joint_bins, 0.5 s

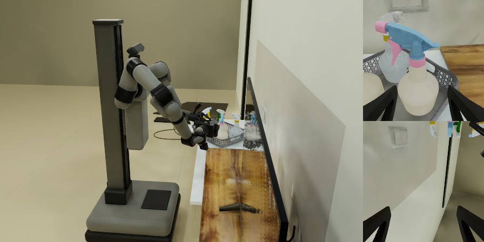R joints -69 41 -113 -89 -114 54 8, 438 -8 260, 42 91 -3, -91 42 -2, 77. L joints -19 82 -74 -96 62 -57 11, 414 385 139, 97 -10 -20, -10 -100 0, 58. Torso joints 338. Base. Camera 458 -1678 892, -10 93 -34, 99 11 0

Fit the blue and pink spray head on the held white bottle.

128 128 128 128 128 128 128 220 121 150 117 109 125 122 131 166 128 128 128 128
